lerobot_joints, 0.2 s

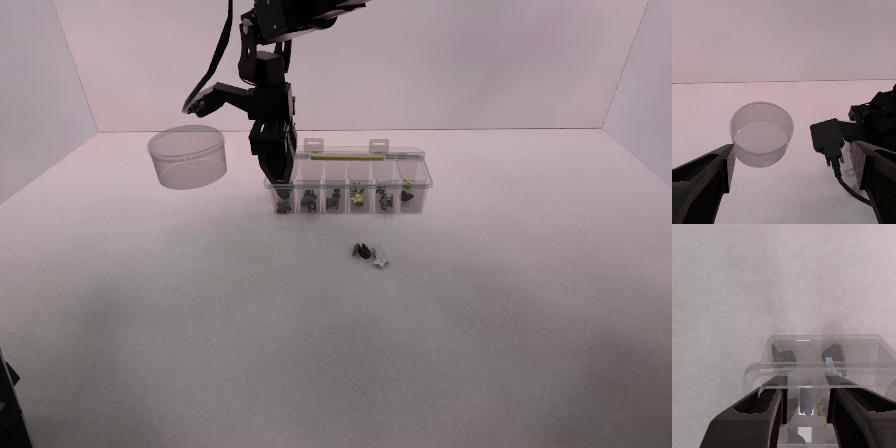R joints 42 57 -40 -2 73 -46, 410 97 50, 0 -1 -100, 100 1 0, 19. L joints -5 -55 61 -5 19 0, 270 268 335, 90 -12 -42, -9 -99 10, 69. Camera -101 11 337, 81 1 -59, 1 -100 -1
{"right_j1.pos": 42.1, "right_j2.pos": 57.5, "right_j3.pos": -40.2, "right_j4.pos": -1.7, "right_j5.pos": 72.5, "right_j6.pos": -45.8, "right_grip.pos": 28, "left_j1.pos": -5.0, "left_j2.pos": -55.2, "left_j3.pos": 60.6, "left_j4.pos": -5.0, "left_j5.pos": 19.2, "left_j6.pos": -0.2, "left_grip.pos": 100}

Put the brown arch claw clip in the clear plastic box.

{"right_j1.pos": 41.8, "right_j2.pos": 57.4, "right_j3.pos": -40.3, "right_j4.pos": -1.6, "right_j5.pos": 72.7, "right_j6.pos": -45.3, "right_grip.pos": 26, "left_j1.pos": -5.0, "left_j2.pos": -55.2, "left_j3.pos": 60.6, "left_j4.pos": -5.0, "left_j5.pos": 19.2, "left_j6.pos": -0.2, "left_grip.pos": 100}
